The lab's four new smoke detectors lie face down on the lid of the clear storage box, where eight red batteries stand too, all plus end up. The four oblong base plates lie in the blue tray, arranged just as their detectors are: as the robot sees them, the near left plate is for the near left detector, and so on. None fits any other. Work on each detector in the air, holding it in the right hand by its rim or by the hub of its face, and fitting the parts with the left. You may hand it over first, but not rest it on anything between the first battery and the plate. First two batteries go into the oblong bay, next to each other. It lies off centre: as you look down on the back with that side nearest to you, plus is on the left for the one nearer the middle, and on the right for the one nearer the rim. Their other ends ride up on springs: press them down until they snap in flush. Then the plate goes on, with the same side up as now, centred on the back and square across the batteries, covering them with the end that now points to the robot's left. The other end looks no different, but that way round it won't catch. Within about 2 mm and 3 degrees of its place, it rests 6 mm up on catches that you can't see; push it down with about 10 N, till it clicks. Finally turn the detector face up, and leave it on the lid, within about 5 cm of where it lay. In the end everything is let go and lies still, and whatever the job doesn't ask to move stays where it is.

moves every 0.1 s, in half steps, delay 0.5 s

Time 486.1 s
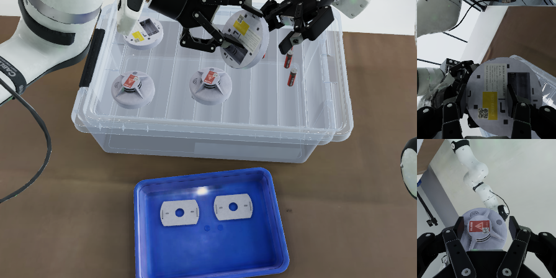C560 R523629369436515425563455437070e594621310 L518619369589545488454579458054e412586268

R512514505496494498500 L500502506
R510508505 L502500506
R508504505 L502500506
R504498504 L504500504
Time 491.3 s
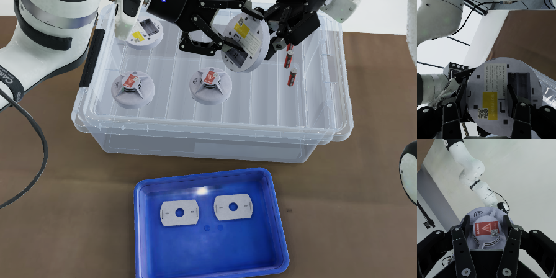C560 R517628364437513423564451440045e592618307 L517618367589543487456580460054e412585265

R496496498
R496496498
R496496498
R496496498
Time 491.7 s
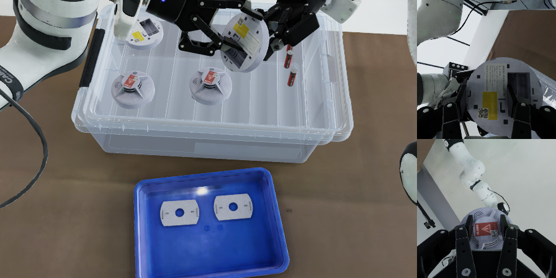C560 R517628364437513423564452440044e592618307 L518618367589543487456580460054e412585265

R496496498
R496498498
R496498498
R496498498
R496498498
R496498498
R496498498
R496498498
R496498498
R496498498
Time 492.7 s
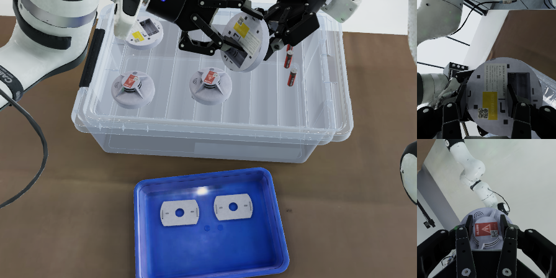C560 R517627364437513423564453439044e592618307 L518618367589543487456580460054e412585265

R496498498
R496498498
R496498498498500500526
R496498498498500500526
R496498498498500500526
R498498498498500498520
R504500504498500498507
R506502506
R506500506
R506500506
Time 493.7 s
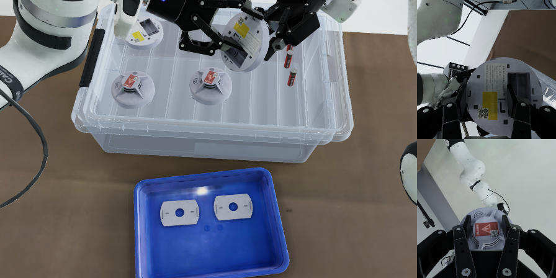C560 R517627364437513423564453439057e592618307 L518618366589543487455580460054e412585265

R506500506
R506500506
R504500506
R504500504
R506502506
R509504507
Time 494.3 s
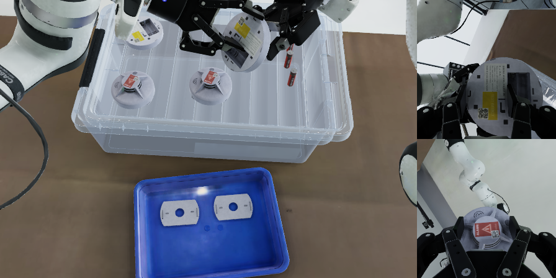C560 R516627364437514423564453439070e591617306 L518618367589543487456580460054e412585265

R509502507 L500496498
R507502508 L500494500
R502502506 L498494500
R500502502 L498494500
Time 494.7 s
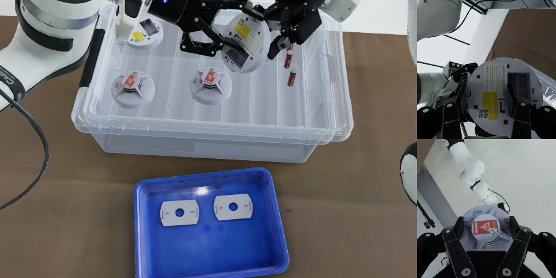C560 R517627364437513423564452439070e592617306 L518618367589543487456580460054e412585265

L498494500
L498494500
L498494500
L498494500
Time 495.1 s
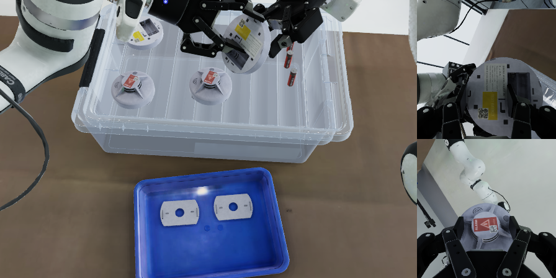C560 R517626364437513424563452439070e592617307 L518619366589543487455580460054e412585265

R500502502500498502460 L498494500
R500502502500498502460 L498496500
R500504502500498500460
R498500498500498502460
R496498496502498500460 L504504498
R498498496500498500460 L504504498
R498498496500498500460 L504504498
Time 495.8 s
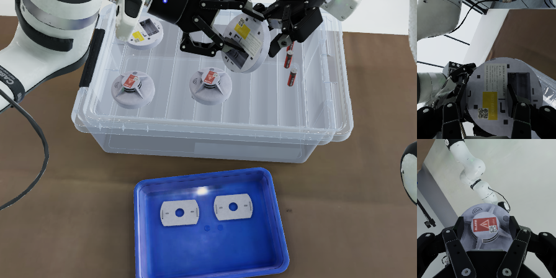C560 R517626365437513424563452439062e592618307 L518618367589543487456580460054e412585265

R498498496 L504504498
R498498496 L504504498
R498498496 L504504498
R498498496 L504502498
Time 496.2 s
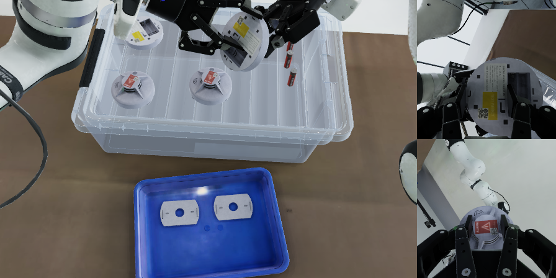C560 R518627365437513424563452439045e592619308 L517618367589543487456580460054e412585265

R498498496 L504504498
R496498496 L504502498
R496498496 L504502498
R496498496 L502504498
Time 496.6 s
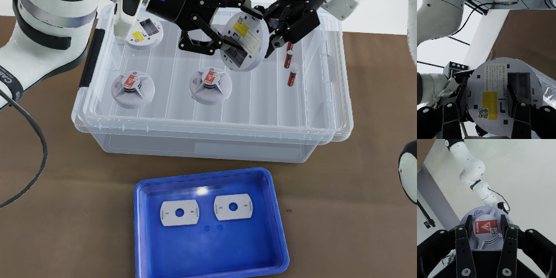C560 R518627365437513423564452440045e592619308 L518618367589543487456580460054e412585265

R496498496 L502504498
R496498496 L502502498
R496498496 L502504498
R496498496 L502502500
R496498496 L502502500
R496498496 L502502500
R496498498 L502502500
R496498498 L502502500
R496498498 L502502500
R496498498 L502504500502500500514
R496498498 L502502500502500500512
R496498498 L502502500502500500512
L502502500502500500508
L500506502
L500506502
L500506502
L500506502
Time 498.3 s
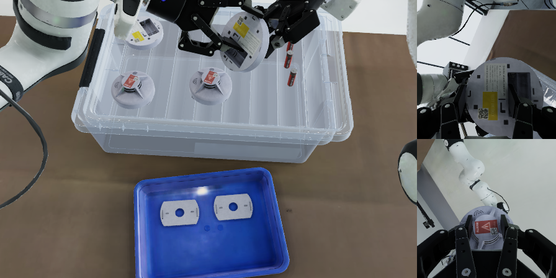C560 R517627365438513423564452440045e592619308 L518617366589543487456580460062e412585265

L500506502
L500506502
L500506502
L492500497
L483494493
L465480484498500500500
L446466476496498500500
L426450467490496503500
R502504500 L413436458482492505500
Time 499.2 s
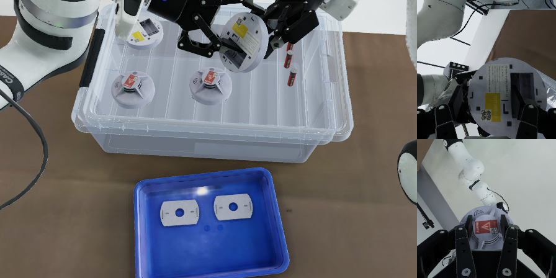C560 R517627365438513423564452441045e592619308 L518617367589543487456580460066e412585265

R504506502 L407434458474488508500
R504506502 L407440460469486510500
R506504496498502504490 L411478484467486512500
R507502489498504506490 L414512510467486512500
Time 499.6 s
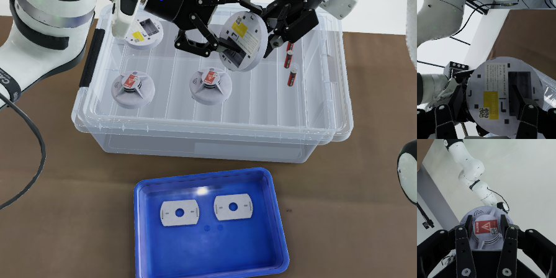C560 R517626365438513423564452440045e592619308 L515616366589543487456580460066e412585262

R507500487499504508490 L433524515473490512500
R508492477499504514490 L442538526475492510500
R508486467497506518490 L448544534475494510500
R507484461497508520490 L447552546473494510500
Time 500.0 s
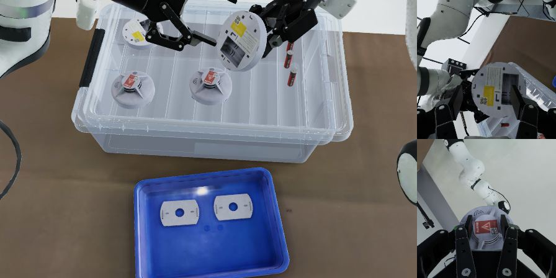C560 R517626365438513423564452440045e592619308 L505609363589543488457575450066e411585257

R506486466497508518490 L456536537478496507500
R503484460497508520490 L459538545478494507470
R503484454498508522490 L461540551476492508470
R503484450498510524490 L460542557475492510470
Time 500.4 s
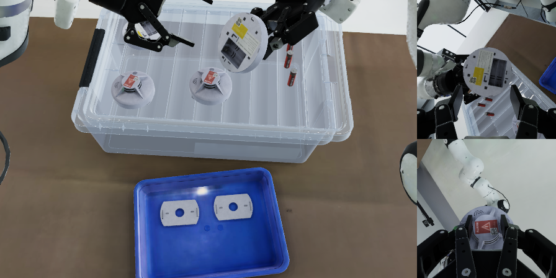C560 R517627364437511423565453440045e592617306 L497613366588546490458568440066e411585257

R502484446496512526490 L478546566475490510487
R504482444496512526490 L497546572473490510500
R504482444496512526490 L511542571474490508500
R504482444498512524490 L531538570474492508500
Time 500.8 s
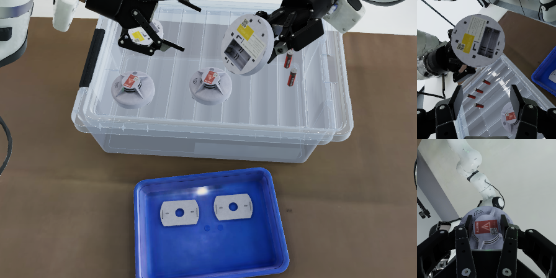C560 R518625360434504425567458439045e593611301 L492623373587547489459560432049e409585264

R502482444498514524490 L543538567474492508500
R502482444498514524490 L549536569475492510500
R499486454499512520490 L536522554480494507500
R501486454499512520490 L534522558480494507500
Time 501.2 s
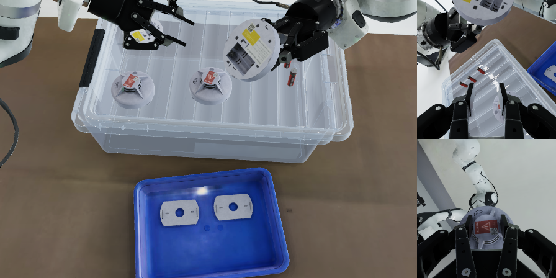C560 R519623355431494428569463437045e595605295 L491633381586549489461551424036e408586273

R501486452499512520490 L534524562480492507500
R501484450500512522490 L541532567478490507500
R499486458501510518490 L532522556482494507500
R499486456501512518490 L536526560480494507500
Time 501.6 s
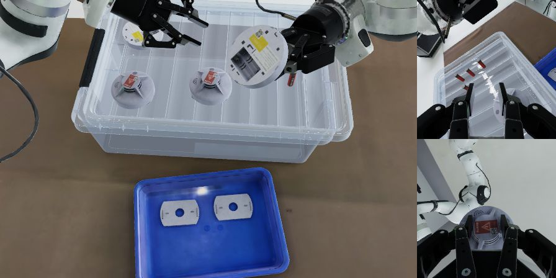C560 R520621350429487431569468435045e596600289 L497640388585550488463543418036e408588282

R501484454501514520490 L539528566478492507500
R501482450500514522490 L543532573476490508500
R501486456501512518490 L532522560482492505500
R501486454501512518490 L534528562482492505500
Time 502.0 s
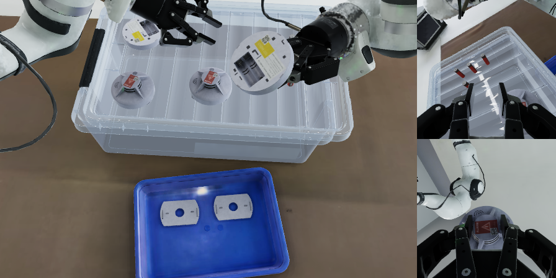C560 R520619345427479435568473432045e598596283 L505647395584552488466536413036e409592292

R501484452501514518490 L535534566480490507500
R501482450499516520490 L539538570479488509500
R502482446500518522490 L538548564475486510500
R502482444500518522490 L534552558475486510500
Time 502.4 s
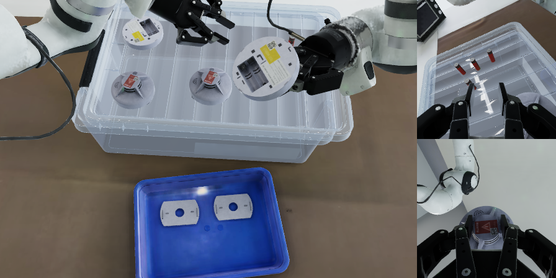C560 R521618340426472439567478429045e599593279 L512653401584553487468527409036e411598301

R502482446501518520490 L524550551477486510500
R501486454503514516490 L511544539481488509500
R500488464503512512490 L502534532482488507500
R498488472505508508490 L496526524485490509500
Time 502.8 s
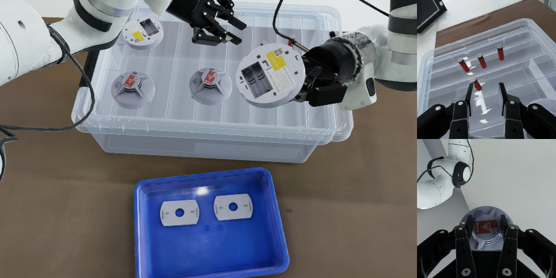C560 R521616337426465443565481427045e600591274 L518659406583554486471520406036e414603308

R496490476504508506490 L491518521487492509500
R496490478504506506490 L489514521489492509500
R497490480504506506490 L489510521490492507500
R495492482504504506490 L489512521490494507500
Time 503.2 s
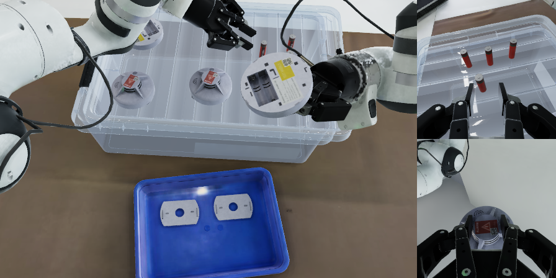C560 R522615331426458448562485423045e602589268 L524668410582555486476510403036e417610315

R495492484506504504490 L489514519490494507500
R495492484506504504490 L489516519490494507500
R495492484506504504490 L489512519492494507500
R495492486504504502490 L487506519492494507500
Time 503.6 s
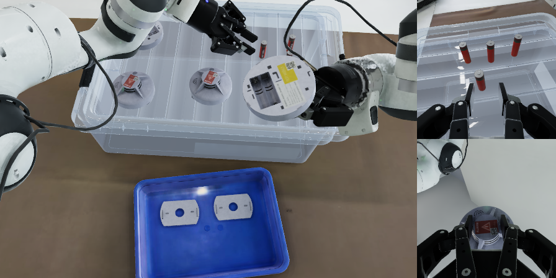C560 R522614330425456450561486422045e602588266 L525672410582556485479505402036e418611316

R497494490 L485500519494496506500
R500498494 L485496519494496506500
L483496519496496506500
L483496519496496506500
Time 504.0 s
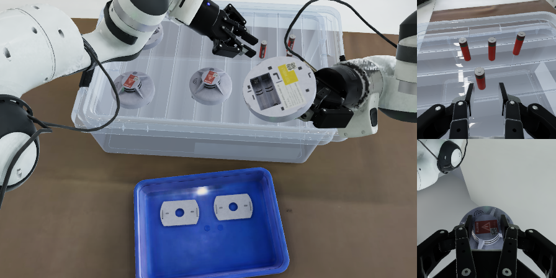C560 R522614329425456450560487421045e602588265 L526674410582556485481503402036e418612316

R500502504 L487496515
R500502504 L493496509
R500500504
hold
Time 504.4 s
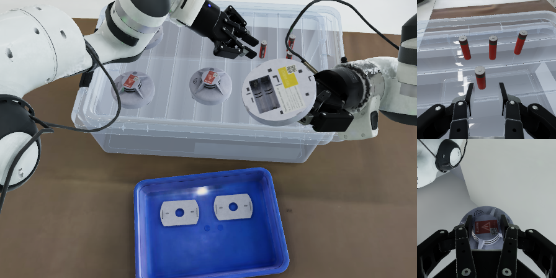C560 R522613328425456450559489420045e603587263 L526675410581556486482501402036e419612317

hold
hold
hold
hold
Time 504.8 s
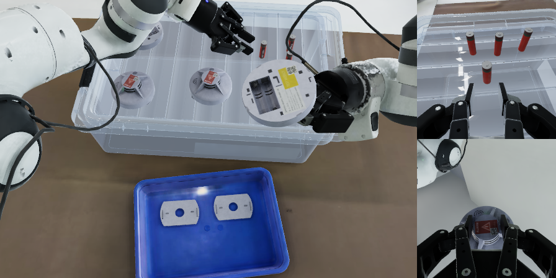C560 R522613327425456451559489420045e603587263 L524675413580558487484500401036e419613317

hold
hold
L504502498
L510506497
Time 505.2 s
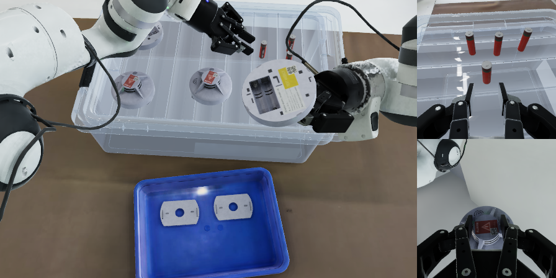C560 R522613327425456451559489420045e603587263 L524675413580558486483499401036e419613317

L518512497
L526518496
L528520498
L528522502
L524518506
L519514509
L513508509502498500492
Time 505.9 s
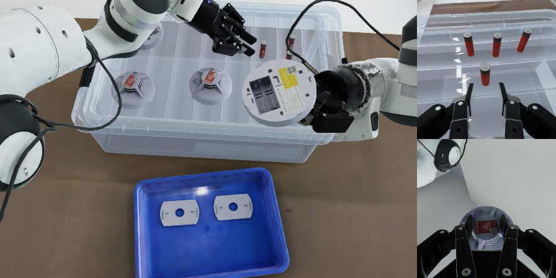C560 R522613327425456451559489420045e603587263 L525676412580558485482499402036e420614317

L507504510502496500492
L503500510502496500493
L503500510
L503500510
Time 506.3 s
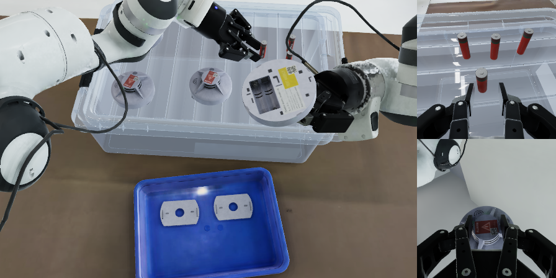C560 R522613327425456451559489420045e603587263 L529678410580558484481499402036e421615318

L503500508
L502502506
L502502504
hold
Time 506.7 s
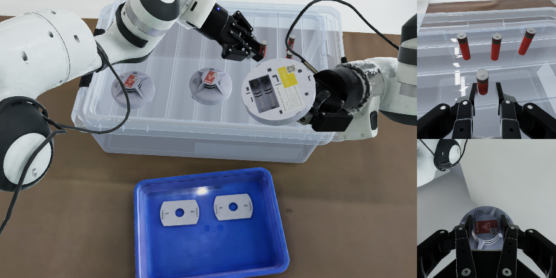C560 R521613328425456451559489420045e603587263 L530679410580558484481499402028e422616319

hold
hold
hold
L500498498500500498472
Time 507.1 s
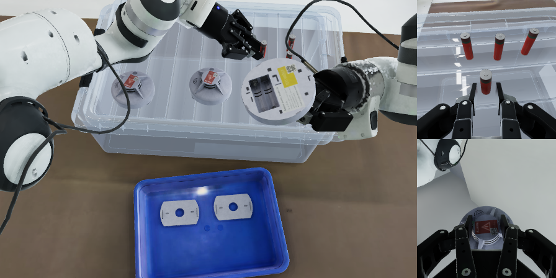C560 R521613328425456451559489420045e603587263 L530679412580558486483500402028e422616319

L500500498500500498472
L500500498500500500472
L498500498500500500487
L498500498500500500487
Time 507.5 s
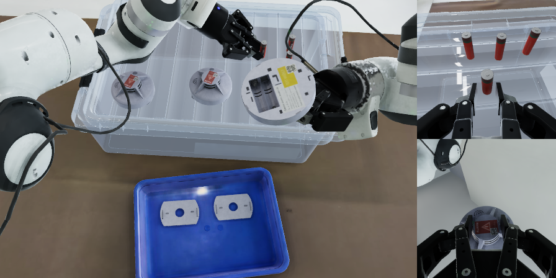C560 R521613328425456451559489420045e603587263 L530679412580558486483500401028e422616319

L498500498500500500487
hold
hold
hold
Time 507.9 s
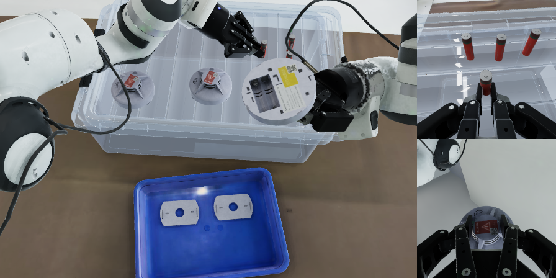C560 R522613328425456451559489420045e603587263 L530679412580558486483500401013e422616319

hold
L498492498
L498482498
L498458498502502502490
L498432498506504506490
L496404498513508515490
L493384492520512523490
L486384475524514528490
L477392457526516530490
L464418436524514530490
L452440421520514529490
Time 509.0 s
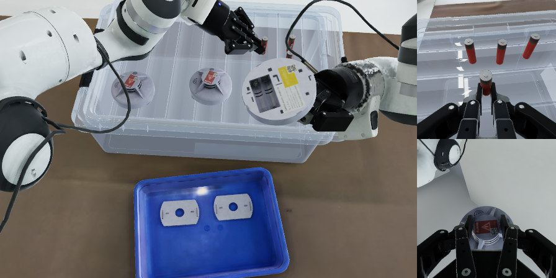C560 R522613328425456451559489420045e603587263 L531675412580559487482502402013e422615318

L442460412518512527490
L447480427511508521490
L443484424511508521490
L438484420514510523490
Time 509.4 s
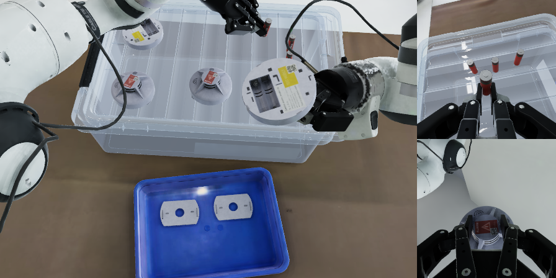C560 R522613328425456451559489420045e603587263 L529657409570571490474513404013e422609312

L434478412516512525490
L443480424513510519490
L440476420515512519490
L436476416515514521490
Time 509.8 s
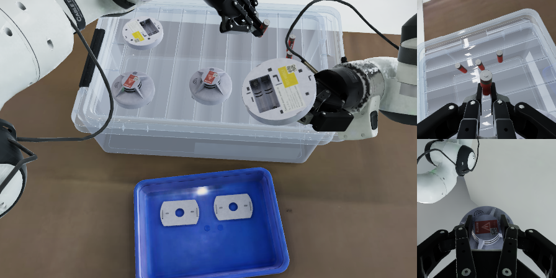C560 R522613328425456450559489420045e603587263 L525652401563577493469517406013e421601303

L432474408518514523490
L441476422513512519490
L438474420513512519490
L434474416515514519490
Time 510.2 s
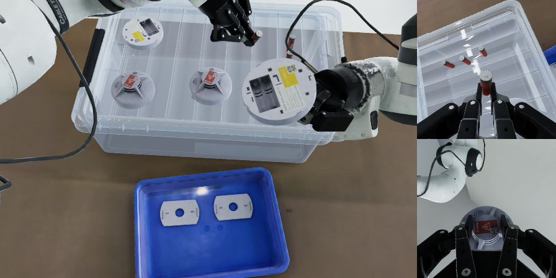C560 R522613328425456450559489420045e603587263 L520649391555583495464519409013e419595293

L432472410515514521490
L441476424513512517490
L440474420513512517490
L438474416515514517490
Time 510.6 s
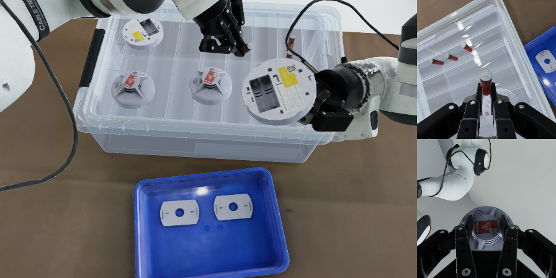C560 R522613328425456450559489420045e603587263 L514645381547588499458522412013e416590282

L434472410515514519490
L443476424513512515490
L440472420515512515490
L438472416517514517490
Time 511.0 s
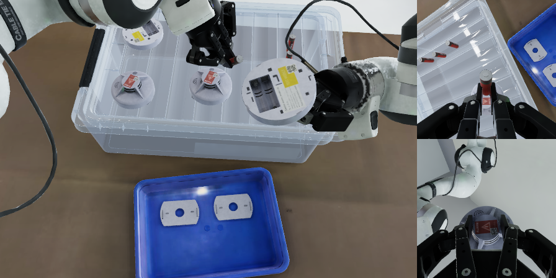C560 R522613328425456450559489420045e603587263 L508642372539592503451524416013e414586271

L434470408517516519490
L444474422515512515490
L442472420515512513490
L438472418517514513490
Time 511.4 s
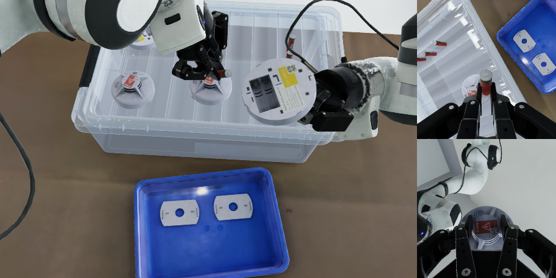C560 R522613328425456450559489420045e603587263 L502638362532594508446525420013e411585260

L434472410519514515490
L443476424515512511490
L440474420517512511490
L436472416519514513490
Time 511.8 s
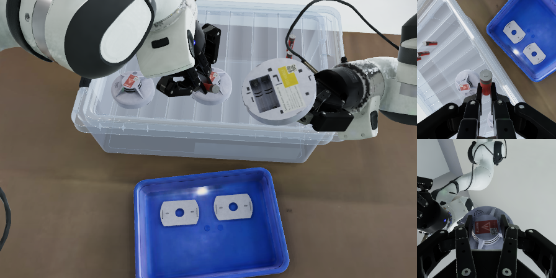C560 R522613328425456450559489420045e603587263 L496634351524596515439527426013e407585247

L434470410521514513490
L443476422517512511490
L440464414521514513490
L439452406527518514490
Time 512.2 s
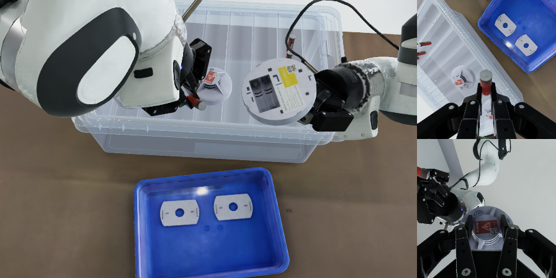C560 R522613328425456450559489420045e603587263 L491631342520596521434529430013e403587236

L465424422533520518490
L490402439535520518490
L520384467535520520490
L543370489533520520490
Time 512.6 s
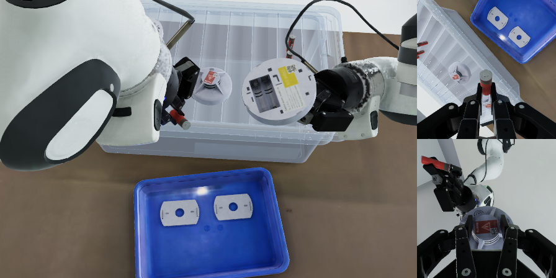C560 R522613328425456450559489420045e603587263 L485627332515594529429531437013e399591225

L563380510532520522490
L574394523530518522490
L582436532528518524490
L585466536524516522490
